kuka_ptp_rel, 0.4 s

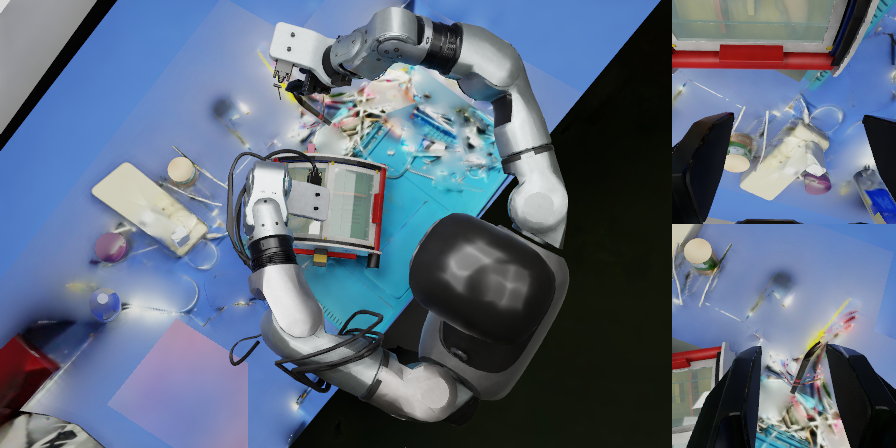R joints -103 -61 55 26 103 73 -15, 398 -145 234, 58 20 -79, 32 -95 0, 34. L joints -117 29 -105 33 -14 -15 -76, 340 34 144, 10 8 -99, -46 89 3, 72. Camera 130 154 1206, 10 -15 -98, -84 -55 0

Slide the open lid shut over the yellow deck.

R: GRIP(34.3)
L: PTP_REL {A1 -1.47, A2 3.16, A3 0.18, A4 -2.72, A5 -0.48, A6 -0.46, A7 -1.02}
L: GRIP(73.4)
